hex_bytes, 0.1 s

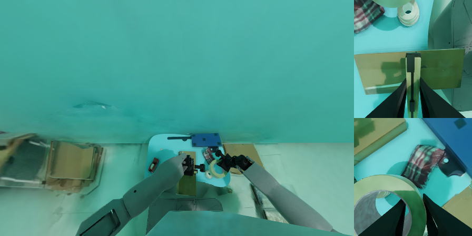R 310 855 236, -34 90 27, 63 1 77, 31. L 90 831 179, 22 97 -3, -14 1 -99, 22. Base. Camera 932, 0 80 60, 100 0 0

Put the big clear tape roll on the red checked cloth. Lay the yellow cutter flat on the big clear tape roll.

7598217BE800800800FFF89883B82D7B680F84FFFF800800800
